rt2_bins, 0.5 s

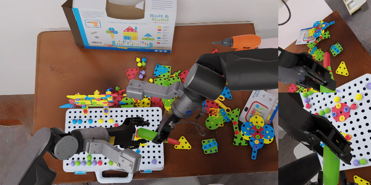R 291 -56 171, -14 42 -90, 71 -60 -39, 27. L 314 -21 164, -4 -78 -63, -69 47 -54, 45. Camera 120 67 1089, 31 -12 -94, -36 -93 0

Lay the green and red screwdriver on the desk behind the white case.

0 129 128 128 128 127 128 184 127 128 127 129 128 127 202
